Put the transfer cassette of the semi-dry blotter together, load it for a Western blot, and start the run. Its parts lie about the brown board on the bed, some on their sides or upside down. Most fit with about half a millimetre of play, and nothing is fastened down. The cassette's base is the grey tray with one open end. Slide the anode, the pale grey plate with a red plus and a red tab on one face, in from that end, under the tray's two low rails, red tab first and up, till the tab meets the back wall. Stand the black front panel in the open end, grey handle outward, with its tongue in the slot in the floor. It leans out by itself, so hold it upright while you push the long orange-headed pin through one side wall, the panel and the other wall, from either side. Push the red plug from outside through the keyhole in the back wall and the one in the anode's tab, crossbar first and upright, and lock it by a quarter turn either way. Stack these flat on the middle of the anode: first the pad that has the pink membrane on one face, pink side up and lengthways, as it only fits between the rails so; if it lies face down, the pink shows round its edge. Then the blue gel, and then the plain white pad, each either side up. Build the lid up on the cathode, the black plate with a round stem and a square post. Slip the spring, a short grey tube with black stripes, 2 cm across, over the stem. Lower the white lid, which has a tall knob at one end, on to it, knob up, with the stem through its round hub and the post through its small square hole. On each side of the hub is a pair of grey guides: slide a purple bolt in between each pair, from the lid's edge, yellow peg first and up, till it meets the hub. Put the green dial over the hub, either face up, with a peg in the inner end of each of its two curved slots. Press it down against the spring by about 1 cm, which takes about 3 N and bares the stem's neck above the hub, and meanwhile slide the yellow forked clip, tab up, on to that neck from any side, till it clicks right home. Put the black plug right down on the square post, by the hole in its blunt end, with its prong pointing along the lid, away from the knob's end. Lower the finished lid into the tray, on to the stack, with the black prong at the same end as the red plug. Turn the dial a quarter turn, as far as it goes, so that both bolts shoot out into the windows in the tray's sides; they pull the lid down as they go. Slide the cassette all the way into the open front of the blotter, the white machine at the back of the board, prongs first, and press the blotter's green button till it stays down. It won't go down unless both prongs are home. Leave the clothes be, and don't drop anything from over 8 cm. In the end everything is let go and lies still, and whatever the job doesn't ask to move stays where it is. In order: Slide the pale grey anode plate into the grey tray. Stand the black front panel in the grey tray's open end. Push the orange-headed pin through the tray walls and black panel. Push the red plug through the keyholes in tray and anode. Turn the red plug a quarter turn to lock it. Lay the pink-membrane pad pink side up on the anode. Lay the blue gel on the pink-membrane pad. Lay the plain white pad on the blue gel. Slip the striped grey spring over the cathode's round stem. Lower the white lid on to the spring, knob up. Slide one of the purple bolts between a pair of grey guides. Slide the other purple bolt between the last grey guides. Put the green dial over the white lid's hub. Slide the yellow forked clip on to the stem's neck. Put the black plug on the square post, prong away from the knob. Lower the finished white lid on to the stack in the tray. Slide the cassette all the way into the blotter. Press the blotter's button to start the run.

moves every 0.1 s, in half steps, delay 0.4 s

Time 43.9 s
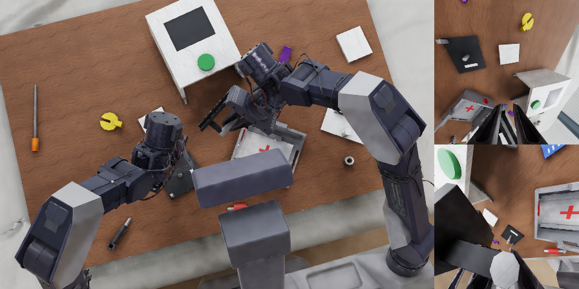C582 R509790298441576473577544454015 L483788295522585548460463584017

R559500474489490501490 L448500461497514510500
R572504470486492498490 L436502454497516512500
R548500482490496499490 L454500469498508506500
R548506482490494499490 L454500469498508506500
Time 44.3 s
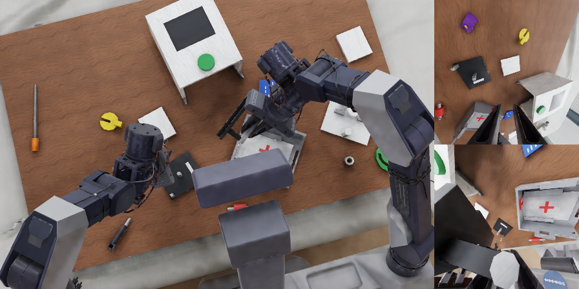C582 R519788294443574464580540456015 L474789288521586546469461587017

R559514474489490501490 L448504461499514510500
R570520469484492498490 L437504456499514512500
R547512479488496497490 L456500470498508508500
R544518481490496497490 L454502469498508508500
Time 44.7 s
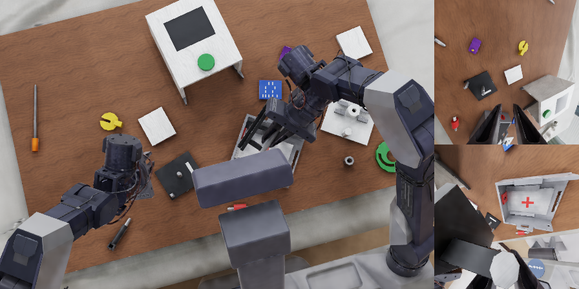C582 R530788289445570454583538459015 L465789281521588542482461590017

R554526475487490501490 L450504462497516510500
R567534468482492497490 L438506454496514514500
R545526479486496496490 L456502470497508510500
R541532480486494498490 L462502473497508510500
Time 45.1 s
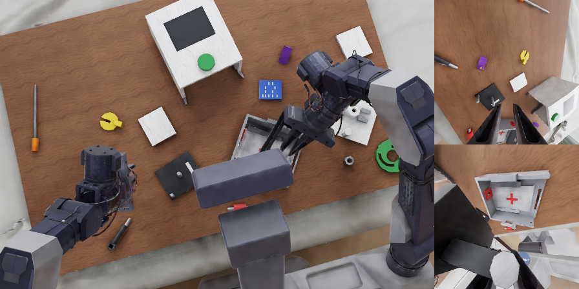C582 R540791284449567447585535461015 L457790275519590540492461592017

R546540477485490500490 L460504471497516510500
R557550472480492497490 L454506465497516512500
R541536478483494495490 L465504476497508510500
R529542483485494496490 L476502481498508508500
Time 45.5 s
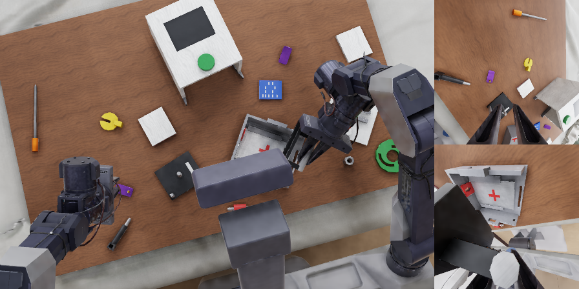C582 R551796279452563439588534467015 L447790268516592536506462592017

R525548486486492498490 L483502485498510508500
R525550486484492498490 L485504486496508507500
R520542489486494498490 L489504489497508505500
R515532492490496499490 L490502491499506504500
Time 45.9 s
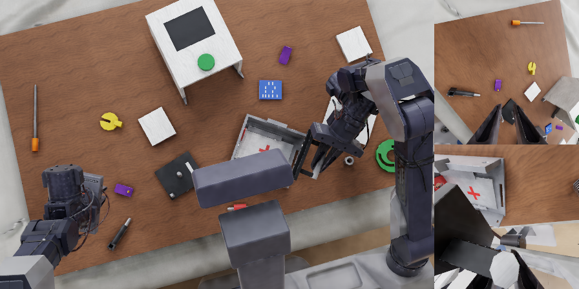C582 R558803276457558431590530469015 L441791264514593534517464592017

R510526494492496500490 L491502494499504504500
R505522497492496498490 L495500497499504504500
R501520496494496498490 L497500497
R501518496494498500490 L497502497499504502500
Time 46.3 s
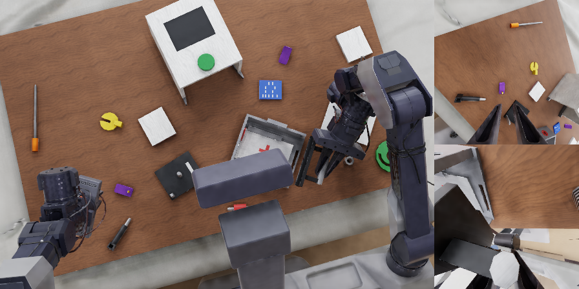C582 R562811273461553425592528472015 L439792262512594532524466591017

R501516496494496500490 L497502497499504504500
R503516497494496498490 L497502497499504504500
R501516496494496500490
R501510496
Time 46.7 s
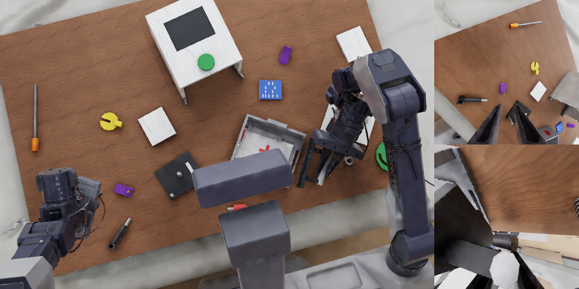C582 R563815273463550422592527473015 L439792261512594531528467590017

R501504496
hold
hold
hold
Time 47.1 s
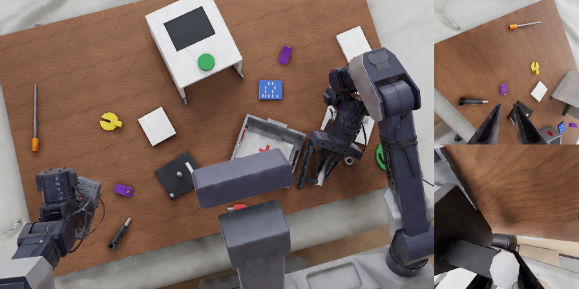C582 R563818273464548420593527474015 L438792261511594531529467590017

R504500501
R510502503
R507502504
R504502501
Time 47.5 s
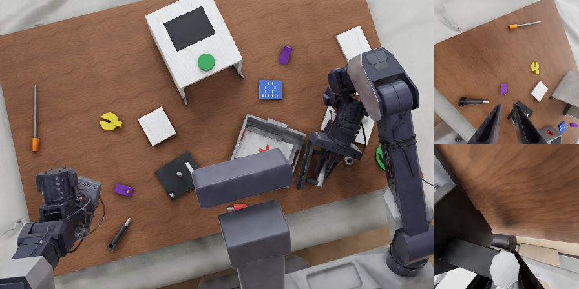C582 R563818273464548420593526474015 L438792261511595531530467590017

hold
hold
hold
hold
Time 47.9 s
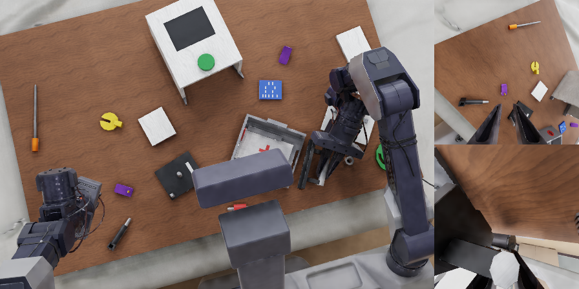C582 R564818273465548419593527475015 L438792261511595531530467590017

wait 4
R498500501
R493500504502500499490
R495500503
R496500501
hold
hold
R493500502
R486500505498500499490
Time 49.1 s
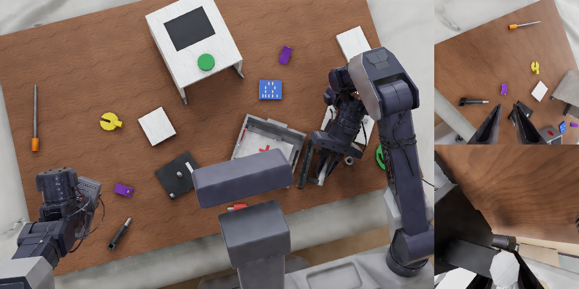C582 R564819273465548420593526475015 L438792261511595531530468590017

R482502506
R480502505
R491502504
R500500508
R501498504500502500490
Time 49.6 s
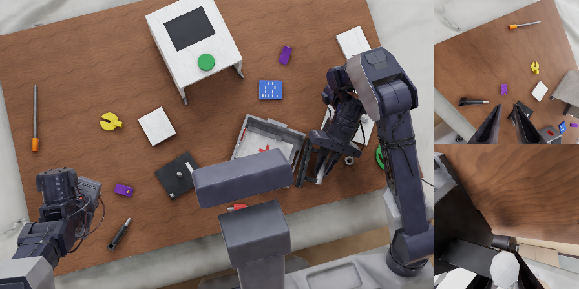C582 R562819274465548420593526475015 L438792261511595531530468590017

R498500501502506501490
R496500501502506501490
R498498499500506500490
R498498499500506500490
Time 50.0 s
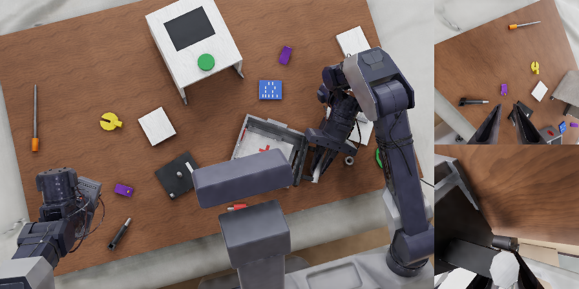C582 R561819275465548419593525475015 L438792261511595531530468590017

R498498499500506500490
R491498502
R487498503501504502490
R489500503
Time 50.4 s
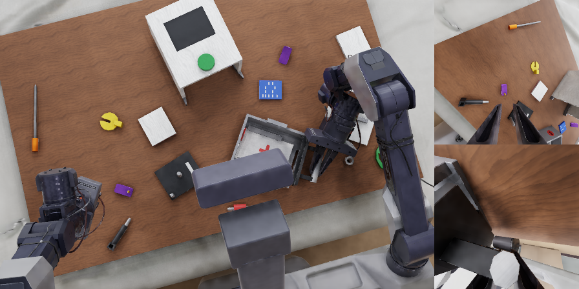C582 R560819275463548421593526472015 L438792261511595531530468590017

R489500503
R487498503500502500490
R489498501
R494500500
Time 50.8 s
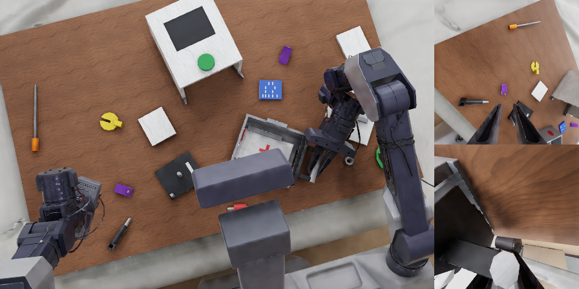C582 R559819275460548422592526470015 L438792261511595531530468590017

hold
hold
hold
hold
